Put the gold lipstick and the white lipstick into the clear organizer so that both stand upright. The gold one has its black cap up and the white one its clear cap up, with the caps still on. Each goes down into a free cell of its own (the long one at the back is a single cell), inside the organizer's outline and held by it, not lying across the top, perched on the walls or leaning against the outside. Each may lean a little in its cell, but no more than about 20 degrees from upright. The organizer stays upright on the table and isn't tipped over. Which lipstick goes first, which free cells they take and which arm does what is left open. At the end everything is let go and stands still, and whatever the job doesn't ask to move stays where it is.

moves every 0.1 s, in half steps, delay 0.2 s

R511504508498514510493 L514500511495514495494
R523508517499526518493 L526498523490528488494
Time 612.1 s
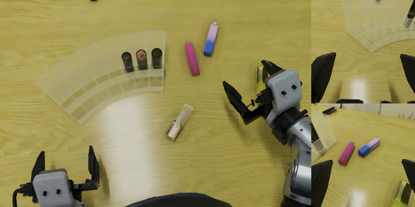C575 R536655310452532582587506548082e546647229 L455660274489535593599500511082e468640186

R535514521490536520487 L539500528487536485491
R532510514491526513490e490502508 L529504516490522490494e468514526
R530512512487526512495 L534508515487524491500
R533514510480528508490 L551508522485530493492
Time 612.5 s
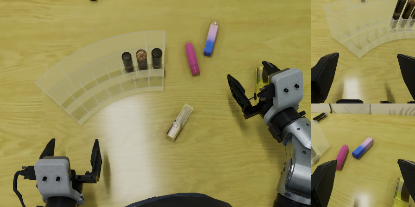C575 R538657312461530587592515536069e543647230 L460659278506538592600496496073e462643191

R537520511471532504491 L568508530483538495492
R534522503466528495489 L577516523480536500489
R535524499465524489493 L582520518479534502492
R527520495472516488500 L565524511481524504500
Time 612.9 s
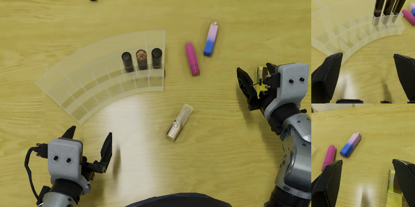C575 R542660315473540588596522519057e541647233 L469659283523544587597492478063e456646200

R517518495474512489500 L566524509482522507493
R509516496474510487500 L573522512482522511494
R509514496476508485500 L575520513483522513500
R509516494475508483500 L576526509481518515500
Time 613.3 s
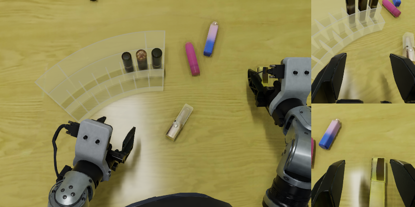C575 R548663314486557581598518504052e542647239 L481661287535552578593493463053e455649212

R509516494475508483500 L574528508480516517500
R507516493475508483500 L569524510482514519500
R505514493482504488500 L544520503487510516500
R503508496489502492500 L535518501489508514500e518494534
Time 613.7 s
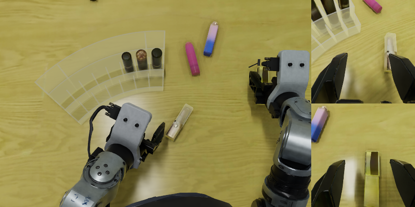C575 R549666313496568573600509497052e543646244 L495663289540561568588495453052e460650225

R502504498493500493500 L532514504492506511500e516492532
R502500502495500493500 L542508504492508509500
R502500502497500495500 L534508503493506507500
L526506503495504507500
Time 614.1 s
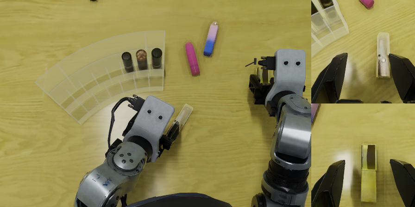C575 R550668312500573568600505495052e544645246 L501666291537568563586499450052e465649232

R502498502499500496500 L520506504495504507500
R502498502 L520502504497504506500
R502498502497500495500 L517502505497504506500
L519502506499502506500
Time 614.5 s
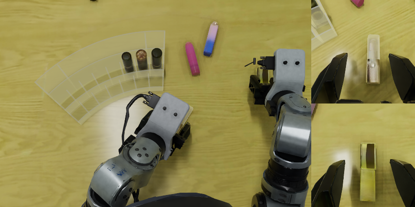C575 R550668312501574567600504495052e544645247 L506667291537572559585499447052e469648235

Re489498506 L517500505499502506500
Re487500504 L511498504e501494515
L506496503e496496511
L508496500
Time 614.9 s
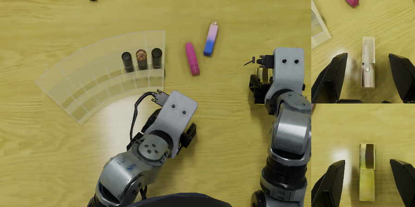C575 R551668312502575566600502494052e544645247 L508668291536574557585500447052e471648236

L507494504
R496500501 L506494503
L506494503
L506494501
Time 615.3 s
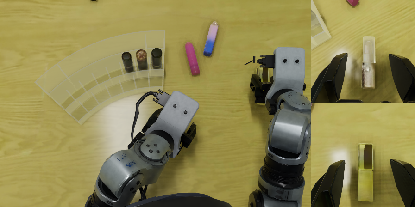C575 R551668312503575566600501494052e543645248 L508669291535574557584502446052e470647237

L504498501
hold
hold
hold
